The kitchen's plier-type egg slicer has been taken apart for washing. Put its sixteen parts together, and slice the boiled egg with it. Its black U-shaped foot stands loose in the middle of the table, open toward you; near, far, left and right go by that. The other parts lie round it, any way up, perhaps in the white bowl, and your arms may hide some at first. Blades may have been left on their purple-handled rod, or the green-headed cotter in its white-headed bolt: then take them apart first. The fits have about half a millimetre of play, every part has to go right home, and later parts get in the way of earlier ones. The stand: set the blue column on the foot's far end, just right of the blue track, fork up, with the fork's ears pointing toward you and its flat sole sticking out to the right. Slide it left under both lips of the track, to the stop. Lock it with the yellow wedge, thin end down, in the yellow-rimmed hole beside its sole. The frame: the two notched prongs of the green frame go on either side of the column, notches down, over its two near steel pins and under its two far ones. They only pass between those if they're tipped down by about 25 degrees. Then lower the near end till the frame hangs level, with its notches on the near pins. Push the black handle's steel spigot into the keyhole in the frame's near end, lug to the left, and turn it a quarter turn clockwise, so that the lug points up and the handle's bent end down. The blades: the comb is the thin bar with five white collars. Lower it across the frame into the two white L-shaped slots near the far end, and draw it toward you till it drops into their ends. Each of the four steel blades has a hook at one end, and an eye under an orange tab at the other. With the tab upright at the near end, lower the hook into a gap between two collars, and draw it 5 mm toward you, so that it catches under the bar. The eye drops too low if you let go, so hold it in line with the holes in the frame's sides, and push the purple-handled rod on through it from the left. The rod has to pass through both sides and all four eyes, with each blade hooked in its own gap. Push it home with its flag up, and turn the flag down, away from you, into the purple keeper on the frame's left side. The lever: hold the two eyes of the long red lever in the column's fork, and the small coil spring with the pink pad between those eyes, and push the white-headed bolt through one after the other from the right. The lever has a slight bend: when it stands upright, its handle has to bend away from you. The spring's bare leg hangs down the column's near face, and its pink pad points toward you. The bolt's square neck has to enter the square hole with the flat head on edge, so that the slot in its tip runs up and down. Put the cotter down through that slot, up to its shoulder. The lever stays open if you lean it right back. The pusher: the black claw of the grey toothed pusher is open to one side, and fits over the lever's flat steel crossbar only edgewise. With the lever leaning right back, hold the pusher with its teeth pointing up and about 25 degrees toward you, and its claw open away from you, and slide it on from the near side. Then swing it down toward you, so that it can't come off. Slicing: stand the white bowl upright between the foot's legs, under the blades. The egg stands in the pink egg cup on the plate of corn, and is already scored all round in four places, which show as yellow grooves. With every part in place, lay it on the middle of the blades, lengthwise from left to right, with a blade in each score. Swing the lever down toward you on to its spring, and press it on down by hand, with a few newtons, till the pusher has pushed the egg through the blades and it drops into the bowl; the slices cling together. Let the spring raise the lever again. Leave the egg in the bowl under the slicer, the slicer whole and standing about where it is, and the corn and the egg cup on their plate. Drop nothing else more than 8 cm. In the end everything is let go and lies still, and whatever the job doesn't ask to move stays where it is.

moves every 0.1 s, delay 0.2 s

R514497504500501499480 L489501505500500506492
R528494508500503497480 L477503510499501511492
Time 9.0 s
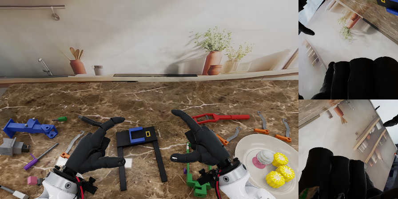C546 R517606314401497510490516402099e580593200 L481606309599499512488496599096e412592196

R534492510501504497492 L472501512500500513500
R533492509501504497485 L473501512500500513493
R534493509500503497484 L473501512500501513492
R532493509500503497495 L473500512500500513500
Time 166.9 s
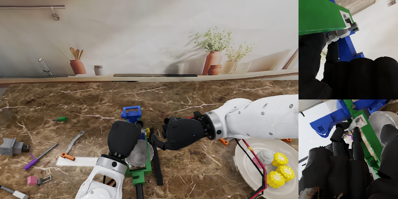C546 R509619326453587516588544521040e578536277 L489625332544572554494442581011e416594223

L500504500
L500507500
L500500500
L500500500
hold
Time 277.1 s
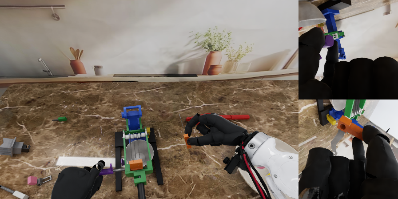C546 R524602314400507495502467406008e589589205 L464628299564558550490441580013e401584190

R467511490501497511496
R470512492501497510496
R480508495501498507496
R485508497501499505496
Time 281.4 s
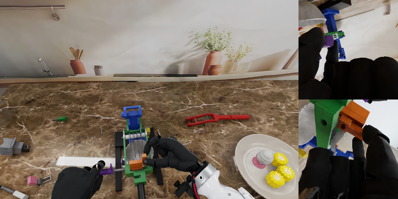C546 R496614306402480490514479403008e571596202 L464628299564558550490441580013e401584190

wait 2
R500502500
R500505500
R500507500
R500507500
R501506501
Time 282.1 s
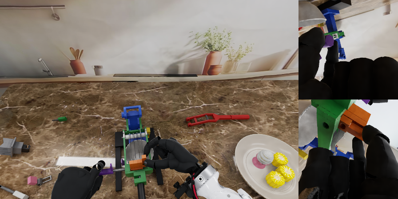C546 R496615306402480490514479403008e571596202 L464628299564558550490441580013e401584190

R501507501
R500507501
R500509501
R500506500
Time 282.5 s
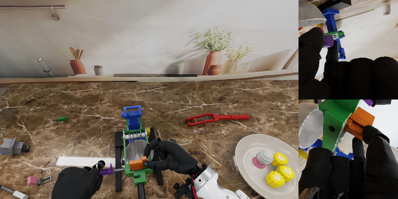C546 R496617306403480490514479403008e570597203 L464628299564558550490441580013e401584190

R500503500
hold
hold
R501500499
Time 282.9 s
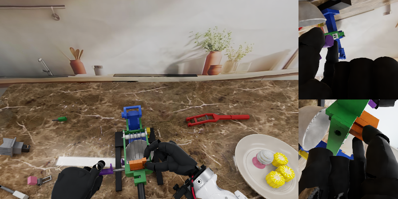C546 R496619306402480490514479403008e570597203 L464628299564558550490441580013e401584190

R501500497500501501496
R501500498
hold
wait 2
L502500501
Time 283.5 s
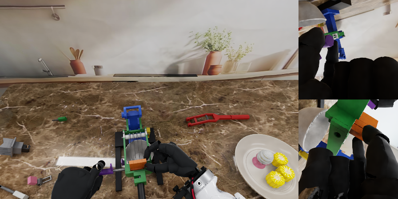C546 R496619305403479491513479403008e570597202 L465628299564558550490441580013e401584190

L503500501
L504500501
L505500501
L505500501
L505500501
L506500501
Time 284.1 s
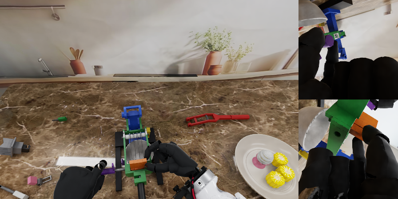C546 R497619305403479491513479403008e570597202 L466628300564558550490441580013e402585191

L506500500
L505500500
L505500500
L506500501
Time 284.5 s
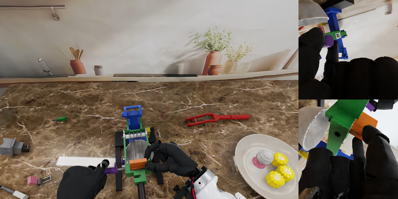C546 R497619305403479491513479403008e570597202 L468628300564558550490441580013e403585191

L506500501
L504500500
hold
hold
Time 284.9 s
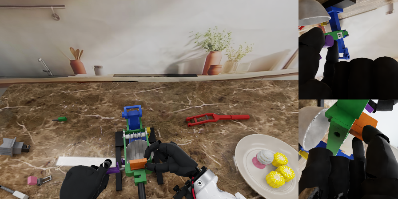C546 R497619305403479491513479403008e570597202 L469628300564558550490441580013e404586191

hold
hold
R500500499500500500514
R500500499500500500509
R500500499500500500505
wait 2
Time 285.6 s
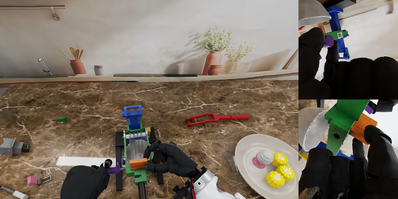C546 R496619305403479491513478403012e570597202 L469628300564558550490441580013e404586191

hold
R506500501500500500509
R512501500500500500509
R525492502500501500505
R535482504
R525486504
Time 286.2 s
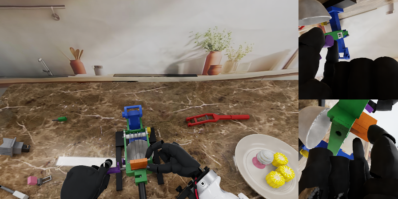C546 R500618305403479491514478403018e572596202 L470628300564558550490441580013e404586191

R509496502
hold
hold
hold
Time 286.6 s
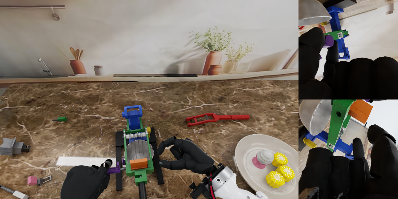C546 R507614306403479492513479403019e576594200 L470628300564558550490441580013e404586191

hold
L500500499500498500491
hold
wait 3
L500500501
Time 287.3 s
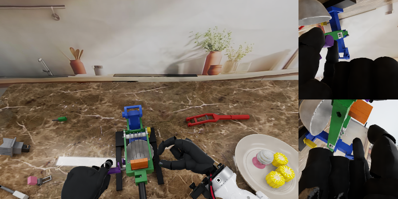C546 R507615306403479492513478403019e576594200 L470628300564558551489441580013e405586191

L502500502
L504500502
L504500502
L504500502
L504500502
L504500501
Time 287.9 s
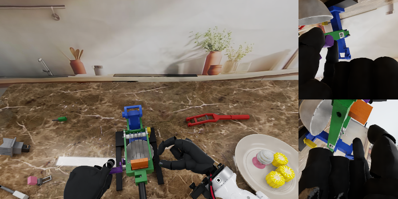C546 R507615306403479492513478403019e576594200 L472628300564558551489441580013e406587191

L504500501
L504500502
L504500502
L502500501
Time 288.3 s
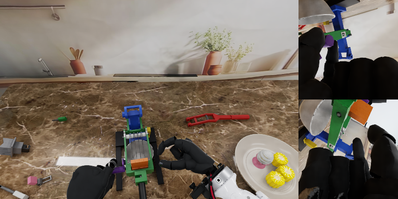C546 R507615306403479492513478403019e576594200 L473628301564558551489441580013e407588192

hold
hold
hold
L501500501
hold
L501500501
L502500501
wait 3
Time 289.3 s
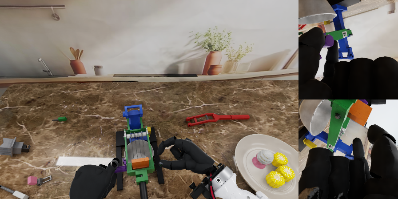C546 R507615306403479492513478403019e576595200 L475628301563558551488441580013e407588192

hold
L500500500495500499491
L500500500490499498491
L500499499487499497491
L499499499485500497491
L499499500483500497491
